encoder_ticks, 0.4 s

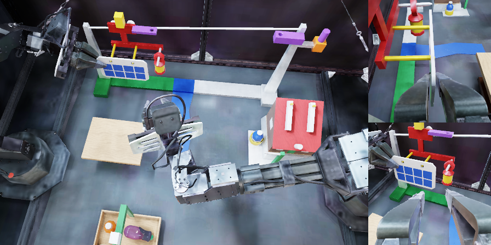R joints 11 32 -21 98 -78 -81, 93 105 271, 91 37 -17, 38 -93 1, 24. L joints 92 -10 47 -71 75 123, 251 276 187, 3 -92 -39, -100 -4 2, 3. Camera -230 25 838, 44 2 -90, 9 -100 2
2177,2407,1807,3165,1155,1122,24,3095,1938,2578,1235,2906,3447,3

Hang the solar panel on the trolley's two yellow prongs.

2177,2407,1807,3165,1155,1122,26,3095,1961,2555,1231,2903,3448,0
